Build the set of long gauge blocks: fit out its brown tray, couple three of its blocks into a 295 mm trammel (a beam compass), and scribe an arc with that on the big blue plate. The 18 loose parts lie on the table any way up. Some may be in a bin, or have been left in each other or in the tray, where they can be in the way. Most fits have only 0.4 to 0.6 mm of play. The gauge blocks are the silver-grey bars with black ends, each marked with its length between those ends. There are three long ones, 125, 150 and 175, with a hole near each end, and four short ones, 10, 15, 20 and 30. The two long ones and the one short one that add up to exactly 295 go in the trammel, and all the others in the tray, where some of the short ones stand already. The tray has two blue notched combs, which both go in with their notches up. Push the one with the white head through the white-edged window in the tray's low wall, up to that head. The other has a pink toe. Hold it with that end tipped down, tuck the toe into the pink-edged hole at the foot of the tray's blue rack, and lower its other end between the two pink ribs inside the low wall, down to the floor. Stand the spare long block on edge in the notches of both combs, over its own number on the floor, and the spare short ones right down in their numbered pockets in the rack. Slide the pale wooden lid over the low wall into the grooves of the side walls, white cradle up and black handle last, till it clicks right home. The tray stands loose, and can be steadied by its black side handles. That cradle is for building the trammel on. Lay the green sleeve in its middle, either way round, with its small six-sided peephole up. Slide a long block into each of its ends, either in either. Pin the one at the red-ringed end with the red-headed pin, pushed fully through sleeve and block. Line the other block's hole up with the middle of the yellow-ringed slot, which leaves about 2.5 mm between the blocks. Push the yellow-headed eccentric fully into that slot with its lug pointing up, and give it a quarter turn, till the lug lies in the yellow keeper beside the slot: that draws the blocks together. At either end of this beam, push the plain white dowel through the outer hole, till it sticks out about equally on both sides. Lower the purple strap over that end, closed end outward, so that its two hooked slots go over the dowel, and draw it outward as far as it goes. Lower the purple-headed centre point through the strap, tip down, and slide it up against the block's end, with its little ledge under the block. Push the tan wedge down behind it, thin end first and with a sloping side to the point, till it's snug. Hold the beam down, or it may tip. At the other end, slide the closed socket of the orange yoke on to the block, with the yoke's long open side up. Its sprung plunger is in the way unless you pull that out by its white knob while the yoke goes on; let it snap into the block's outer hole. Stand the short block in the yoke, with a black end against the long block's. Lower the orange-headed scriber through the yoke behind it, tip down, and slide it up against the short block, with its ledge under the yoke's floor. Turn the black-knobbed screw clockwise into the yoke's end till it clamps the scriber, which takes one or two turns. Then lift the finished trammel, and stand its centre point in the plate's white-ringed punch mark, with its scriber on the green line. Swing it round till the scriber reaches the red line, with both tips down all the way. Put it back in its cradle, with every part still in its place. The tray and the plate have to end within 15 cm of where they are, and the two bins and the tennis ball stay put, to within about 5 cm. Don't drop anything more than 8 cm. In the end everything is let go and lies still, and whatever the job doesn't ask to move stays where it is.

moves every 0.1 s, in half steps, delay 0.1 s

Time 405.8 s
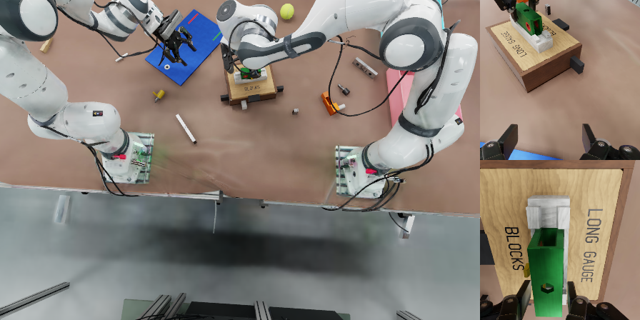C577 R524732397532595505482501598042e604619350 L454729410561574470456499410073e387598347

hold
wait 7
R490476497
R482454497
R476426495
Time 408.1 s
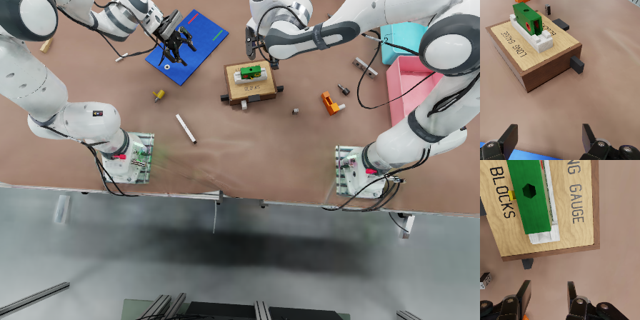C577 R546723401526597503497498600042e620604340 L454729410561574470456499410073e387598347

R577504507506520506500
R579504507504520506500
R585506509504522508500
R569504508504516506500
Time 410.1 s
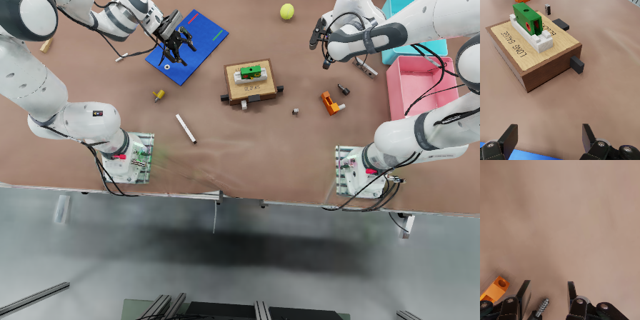C577 R604734409513599501539494592042e634594322 L454729410561574470456499410073e387598347

R565502516502514506500
R567502516502514506500
R575504518502516508500
R559502515502512508500
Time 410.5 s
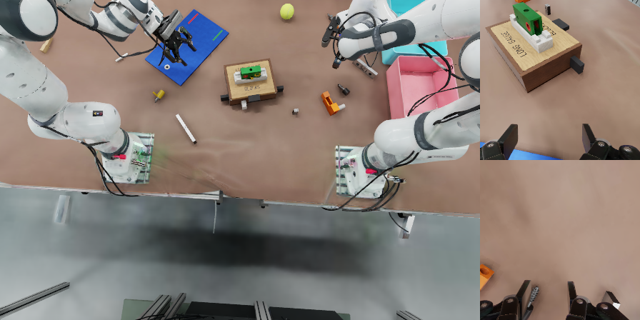C577 R616736410511599501546494589042e637594322 L454729410561574470456499410073e387598347

R565504516502514508500
R567504516502516508500
R575506520502518508500
R559504519502512506500
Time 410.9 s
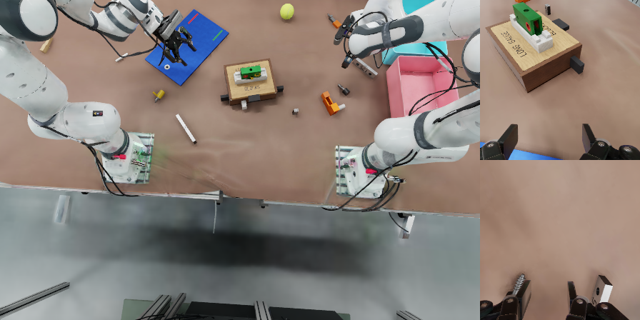C577 R627737412508600501553495585042e639594322 L454729410561574470456499410073e387598347

R563508518500512506500
R565512520500514508500
R569514522501516510500
R559516522500514508500
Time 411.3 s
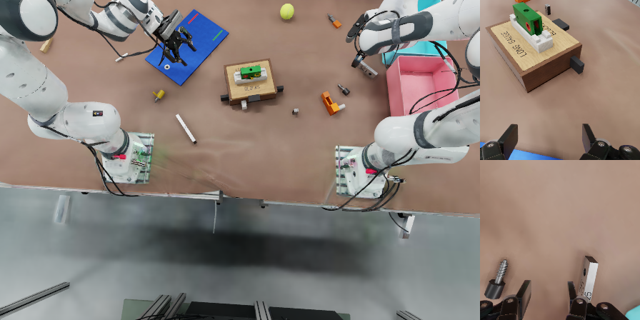C577 R639738413506600501560496580042e641594322 L454729410561574470456499410073e387598347

R551518523498512508500
R541520524498510508500
R534518526498508508500
R530516528498508506500
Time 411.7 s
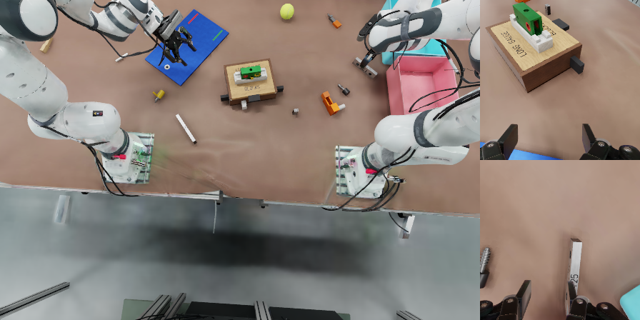C577 R649739413503600501565497576042e644594324 L454729410561574470456499410073e387598347

R524514531498506506500
R518512531498504506500
R516510531500504506500
R514510531
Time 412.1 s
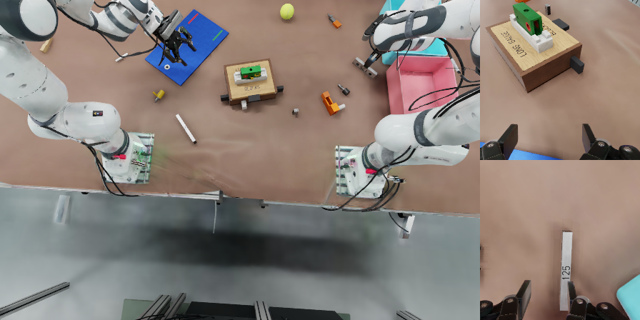C577 R653740413502600500568498574042e645595325 L454729410561574470456499410073e387598347

R516510529
R514510529498504504500
R510510529
R504510528
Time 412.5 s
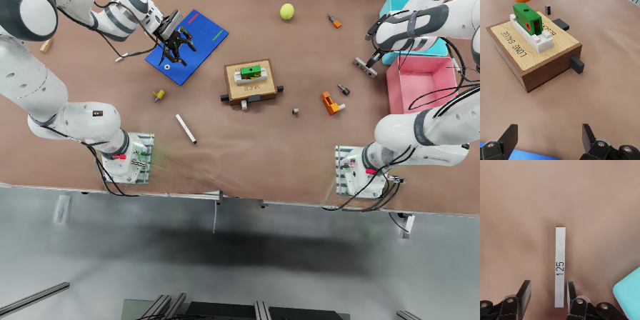C577 R656741414502600501569498572042e646595325 L454729410561574470456499410073e387598347

R500510526
R498508526
R498508526
R498506526
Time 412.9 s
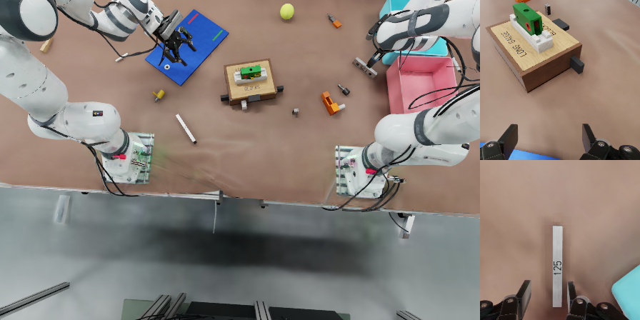C577 R657741414501600501570499572042e646595326 L454729410561574470456499410073e387598347

R497508522
R497508514
R494506506
R494500500
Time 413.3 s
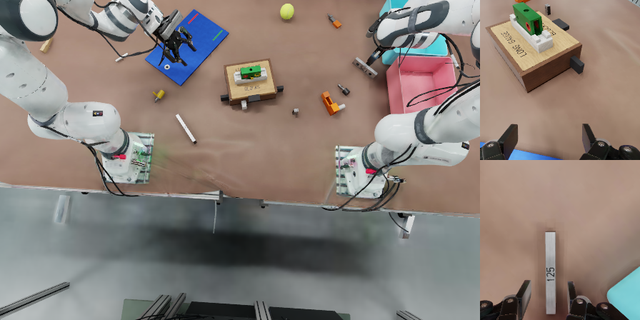C577 R657742418500600501570500572042e647596329 L454729410561574470456499410073e387598347

R496496496
R498492494
R500492494
R502492494
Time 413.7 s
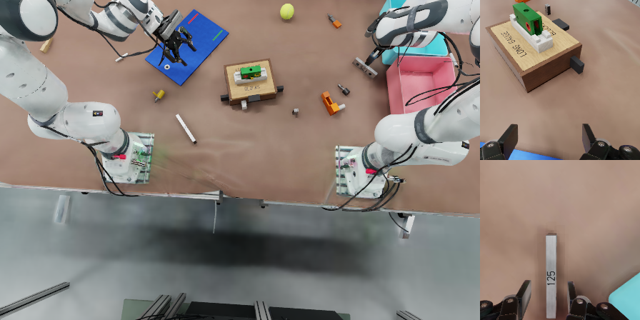C577 R656743418499600500569501572042e648597330 L454729410561574470456499410073e387598347

R502492494
R502492494
R502494494
R500494494
R500498494
R500500494
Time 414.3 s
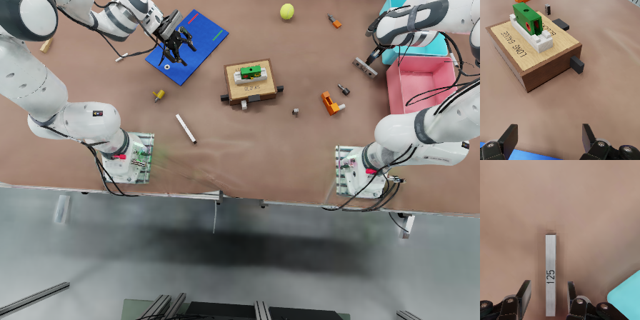C577 R656742418500600500569500572042e647596330 L454729410561574470456499410073e387598347

R500502494
R500502496
hold
hold
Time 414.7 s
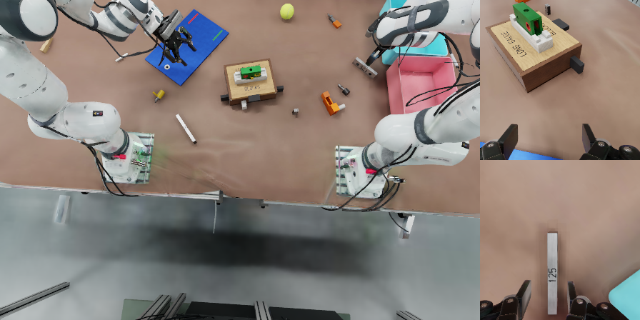C577 R656742417500600500569500572042e647596329 L454729410561574470456499410073e387598347

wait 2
R498522502
R498540502
R498546504
R498556506
R501558510
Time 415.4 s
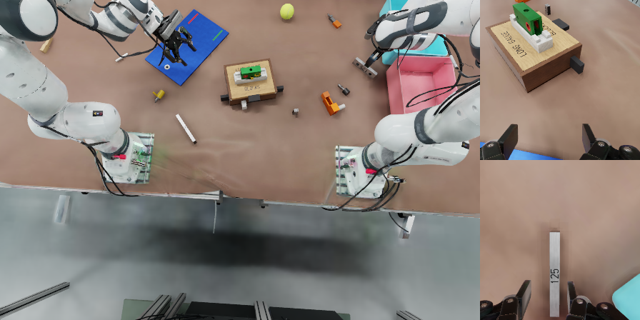C577 R656744416500600500569500572042e647597330 L454729410561574470456499410073e387598347

R503556512
R503550512
R503540512
R503534514
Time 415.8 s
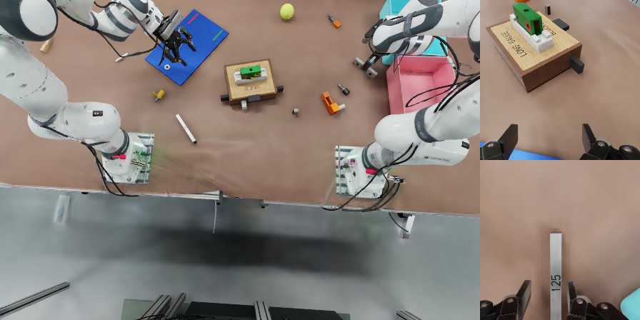C577 R656750416498600500570501572042e649598334 L454729410561574470456499410073e387598347

R503532514
R505534516
R505538514
R505534514
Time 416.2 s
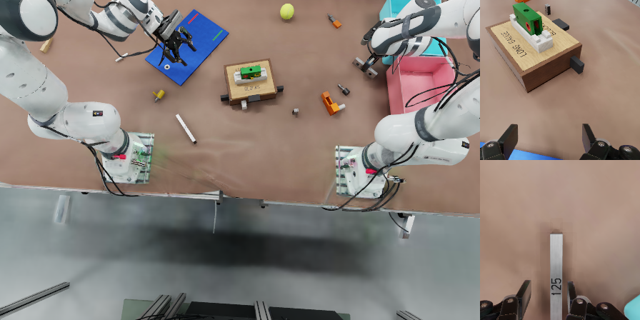C577 R656752416498600500570501572042e649599336 L454729410561574470456499410073e387598347

R503530514
R503524516
R503520516
R503518516
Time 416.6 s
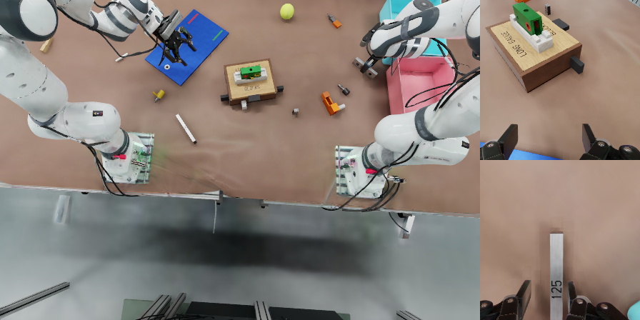C577 R656753415498600500570501572042e650600337 L454729410561574470456499410073e387598347

R505518516
R503516516
R503514514
R501510510
